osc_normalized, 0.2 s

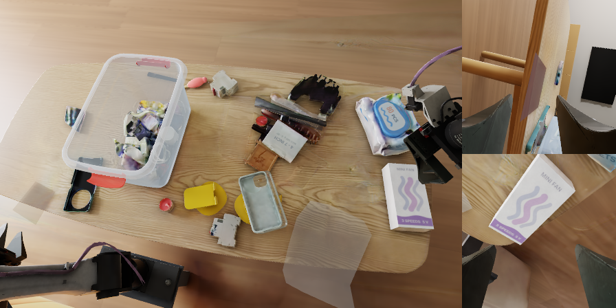R 345 -299 159, 9 17 -98, 73 -68 -5, 87. L 12 687 26, 71 65 -27, 25 13 96, 48. Camera 59 0 721, 38 19 -91, 23 -97 -11

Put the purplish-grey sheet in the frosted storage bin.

[-0.002, 0.002, 0.005, 0.000, 0.000, 0.000, -1.00, 0.000, -0.002, -0.104, -0.003, -0.005, 0.005, -0.09]
